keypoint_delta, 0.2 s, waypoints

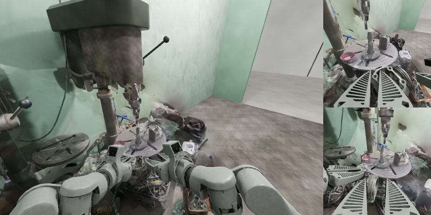R -30 448 431, -50 48 72, 82 1 57, 52. L -139 489 462, 15 53 84, 98 0 -17, 20. Base. Camera 546, 1 42 91, 100 -1 0

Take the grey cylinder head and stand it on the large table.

R496501501504499503497499498 L500500500480500504519500497 B499500501
